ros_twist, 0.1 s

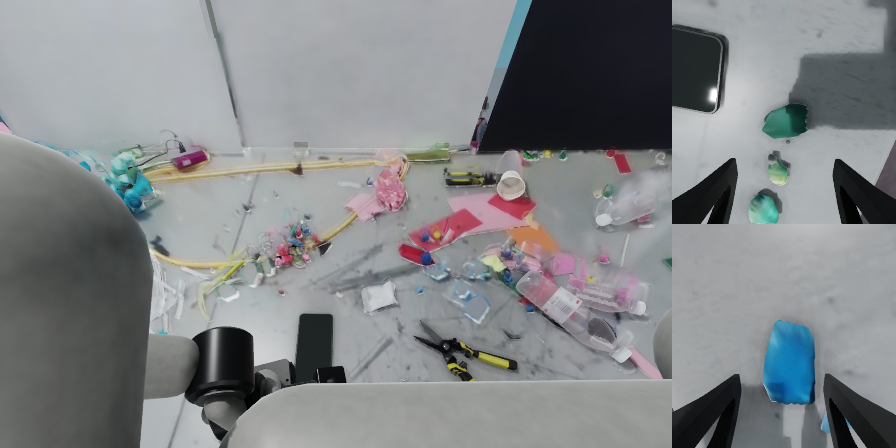R 169 -372 40, 9 25 -97, 93 -37 -1, 53. L 206 139 95, 3 -16 -99, -98 -17 0, 59. Base. Camera 64 60 676, 69 0 -72, -1 -100 0

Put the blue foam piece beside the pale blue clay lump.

right_twist: {linear: {x: -0.003, y: -0.006, z: 0.200}, angular: {x: 0.00, y: 0.00, z: 0.00}}
right_gripper: {position: 0.055}
left_twist: {linear: {x: 0.000, y: 0.000, z: 0.000}, angular: {x: 0.00, y: 0.00, z: 0.00}}
left_gripper: {position: 0.060}
cmd_vel: {linear: {x: 0.000, y: 0.000}, angular: {z: 0.00}}
